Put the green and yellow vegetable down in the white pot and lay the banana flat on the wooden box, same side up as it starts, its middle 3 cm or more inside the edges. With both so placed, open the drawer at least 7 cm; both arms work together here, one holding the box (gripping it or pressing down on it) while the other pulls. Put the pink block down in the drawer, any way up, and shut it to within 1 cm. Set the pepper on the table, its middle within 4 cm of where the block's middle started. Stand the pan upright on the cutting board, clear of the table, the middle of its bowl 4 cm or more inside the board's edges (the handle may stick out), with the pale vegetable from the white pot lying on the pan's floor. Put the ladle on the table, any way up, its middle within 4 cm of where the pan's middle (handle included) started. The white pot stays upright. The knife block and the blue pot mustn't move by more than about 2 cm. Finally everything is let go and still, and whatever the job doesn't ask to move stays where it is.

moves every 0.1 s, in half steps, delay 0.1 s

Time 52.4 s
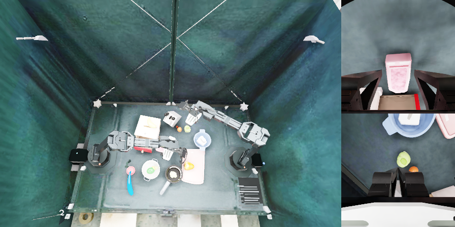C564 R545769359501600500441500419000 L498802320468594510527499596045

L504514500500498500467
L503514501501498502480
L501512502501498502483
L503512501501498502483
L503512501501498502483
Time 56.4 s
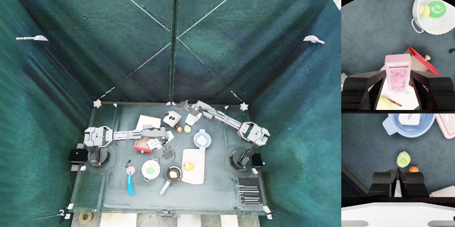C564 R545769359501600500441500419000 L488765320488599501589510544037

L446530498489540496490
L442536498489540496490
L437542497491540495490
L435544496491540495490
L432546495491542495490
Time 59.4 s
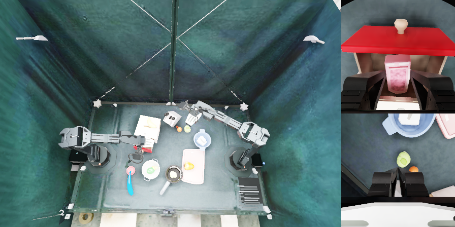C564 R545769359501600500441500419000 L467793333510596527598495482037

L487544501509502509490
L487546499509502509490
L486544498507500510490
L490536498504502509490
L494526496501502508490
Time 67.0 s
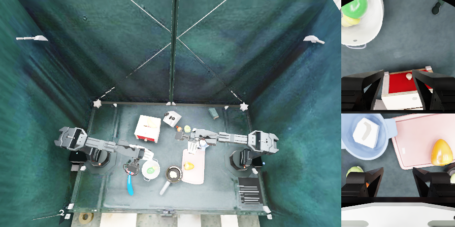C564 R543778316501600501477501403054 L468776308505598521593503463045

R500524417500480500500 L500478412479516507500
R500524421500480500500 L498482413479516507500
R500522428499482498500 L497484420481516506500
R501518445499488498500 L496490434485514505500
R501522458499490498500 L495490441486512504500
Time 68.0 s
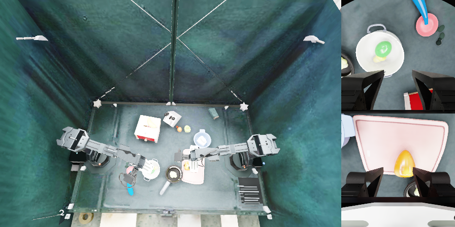C564 R542783296499600500495500400054 L469770290502600505588500453045

R504524485500496496500 L492498462493508503500
R504522485500496496500 L492498462493508503500
R504522485499498494500 L493496464492508501500
R505522487499498494500 L493498464493508503500
R506520489 L492498468495506502500
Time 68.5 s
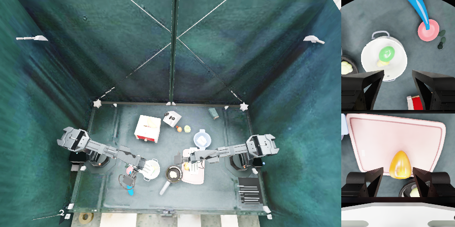C564 R542785294499600500497500400054 L469769287502600502587499451045

R506516493 L492500473495506502500
R505516496 L491500475495506502500
R505516498 L491502475496506502500
R505516498 L492502477496504502500
R505514498 L493502479
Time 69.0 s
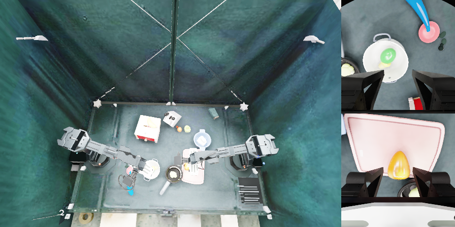C564 R542786293499600500497500400054 L469769285502600501586499449045

R503510497 L493502484
R503506497 L496502491
R502504499 L496502495
hold
hold
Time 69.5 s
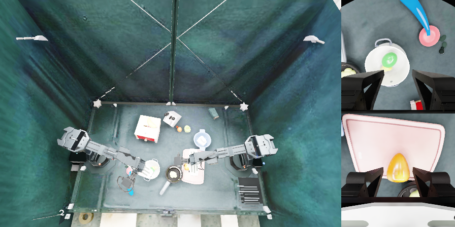C564 R542787293501600500497500400054 L469769283501600500585499448045

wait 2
R504528500
R509558500501500497500
R506572499
R504570500
R497542499
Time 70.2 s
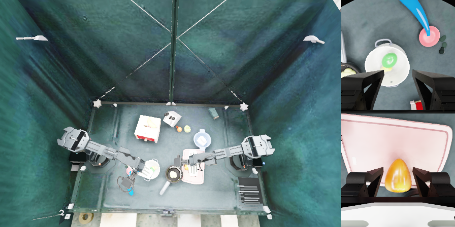C564 R543798293502600500497500400054 L468769283501600500586499448045

R491514500500500504500
R494502501
hold
R500498500500500500467
R503500501500500500467
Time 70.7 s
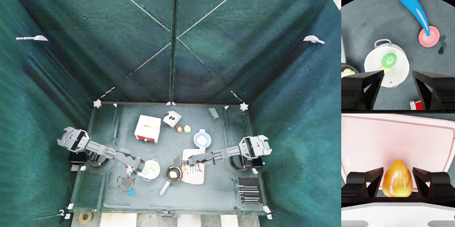C564 R542800293501600500497500400046 L468769283501600500586499448045

R500498500500500500476
R500498500500500500476
R500498500500500500476
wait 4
R500478500
R500460500
R496428500
R491404500
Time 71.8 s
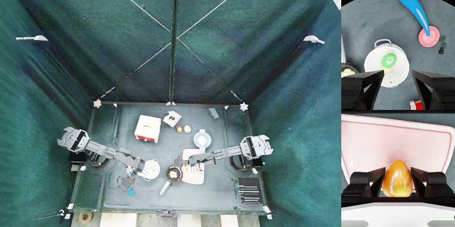C564 R544795293503600500497500400046 L468769283501600500586499448045

R489428500
R489460500
R489482500
R489488500
R489488500
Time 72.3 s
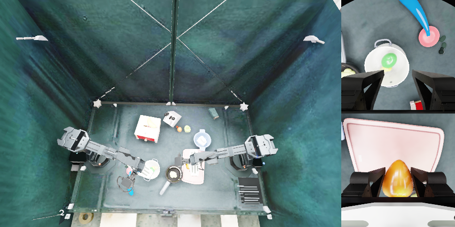C564 R544787293503600500497500400046 L468769283501600500586499448045

R489488500
R492492501
R494494501
R497498499
R498498501
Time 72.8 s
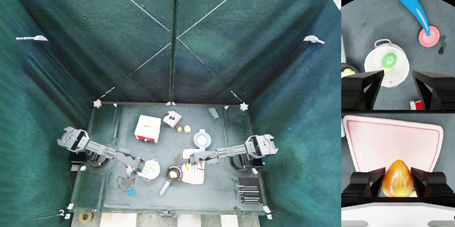C564 R542786293501600500497500400046 L468769283501600500586499448045

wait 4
R478504514 L516506493504502498500
R454510529 L530512484505502498500
R437518541 L543516478506502495500
R433522546 L547514479508502494500
R434520543 L546514481508502494500
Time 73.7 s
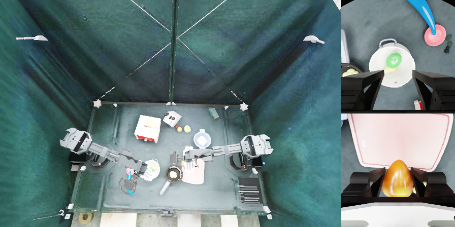C564 R533787298500600500497500400046 L473772281503600503585499448045

R434520543 L547514479508502494500
R433522546 L549516478508502494500
R433522546 L551516477508502494500
R431520546 L553516476507502492500
R431520546 L555516475507502492500
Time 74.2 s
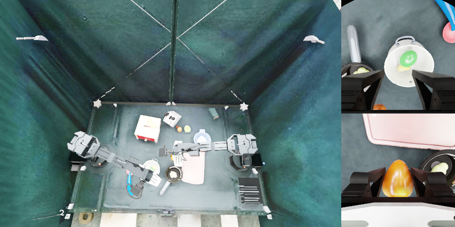C564 R517790307500600500497500400046 L482776276506599510585500447045

R433520546 L556516477507502492500
R433518546 L555516475509502491500
R431518546 L555516475509502491500
R431518546 L554514474509504491500
R456536533501500497490 L553516476507504492500
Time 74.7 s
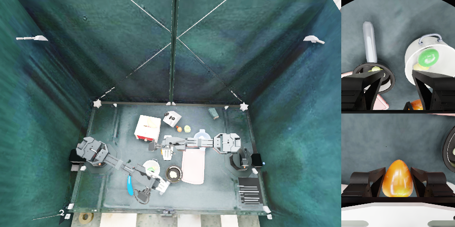C564 R502793317500600500497500400046 L492781271511598516584500445045

R481552517 L548514480507502492500
R496554506 L543512483506502495500
R499546503499498498490 L537508485506502493500
R504534500 L525502491
R506522499 L522504490
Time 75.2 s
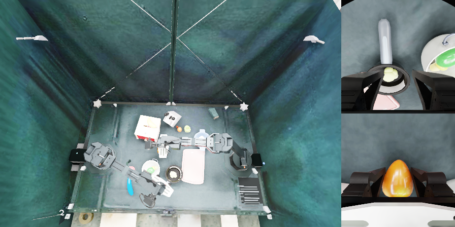C564 R498801320501600500497500400046 L499785268514597521583500444045

R506510499 L522506490503500497500
R504508500 L522506490
R504506500 L520504491502500495500
L519504494
R500500500 L520502491502502495500
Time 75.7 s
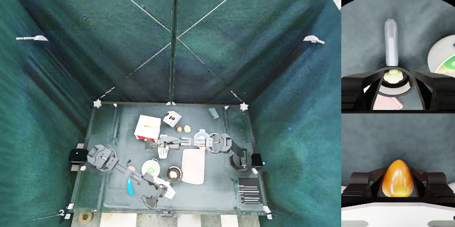C564 R499802320502600500497500400046 L502787266515596523583501444045

R498500501501500502490 L519502494
L518502492503502497500
R498500501500500500514 L514498496
R500500500500500500509 L512494497
R500502500500500500508 L508492499
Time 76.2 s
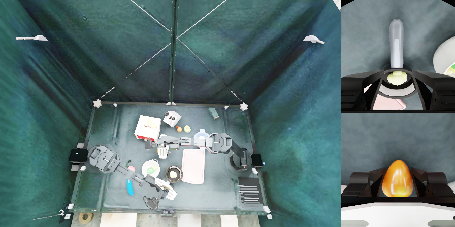C564 R498802320501600500497500400053 L504789265515596524582501443045

L508492499
L508494499
L508494499
L505494498
L504496500
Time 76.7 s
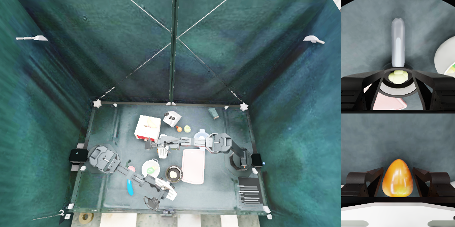C564 R498802320501600500497500400054 L504788265516596524582500443045

hold
hold
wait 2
R504494500 L496530502
R504484500 L494558505
R507478501 L490578507
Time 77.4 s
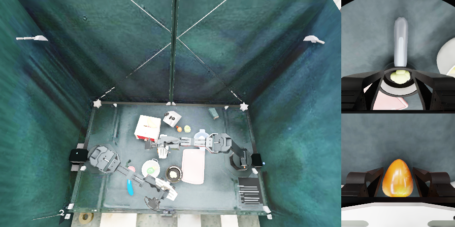C564 R498802320502600500497500400054 L505791265518596523582498443045

R507470501 L492578506
R505464502 L495550502
R503456503 L498524501
R503450503 L496508502501500502460
R502444504 L498504501500500500460
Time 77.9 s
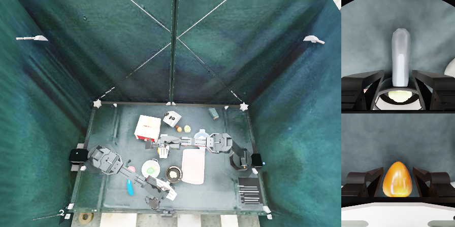C564 R500799319504600500497500400054 L505800265517596524582499443026

R500440504 L498502501500500500470
R498438505 L498502501500500500478
R499438503 L496500502500500500478
R499436503501500506500 L496502502500500500478
R497436503501500506500 L497502503
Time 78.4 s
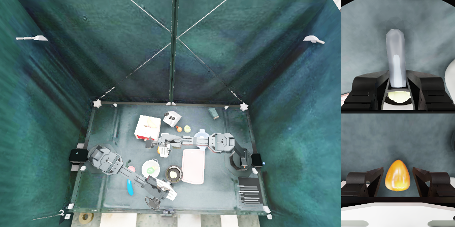C564 R501792319504600500497500400054 L505800265517596524583499444023

R495436504501500506500 L497502503
R497436503 L497482503
R497434503 L497462503
R497442503 L498450501
R496452502 L504440500
